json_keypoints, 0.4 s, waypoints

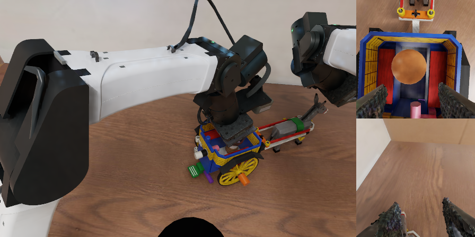R 449 -373 231, 27 -83 -48, -96 -28 -5, 43. L 353 -100 153, 25 -32 -91, -86 -51 -6, 54. Camera -25 2 567, 70 4 -71, 9 -100 3
{"right": {"points": [415.8, -273.0, 289.1, 479.0, -363.8, 232.8, 418.4, -381.7, 229.4]}, "left": {"points": [322.6, -61.2, 262.1, 321.3, -118.7, 150.6, 384.5, -81.0, 154.8]}}

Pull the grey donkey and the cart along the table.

{"right": {"points": [415.7, -211.8, 221.8, 491.0, -290.8, 162.7, 434.6, -319.2, 162.5]}, "left": {"points": [306.2, 38.1, 346.7, 295.5, -49.3, 253.8, 376.6, -12.5, 252.5]}}
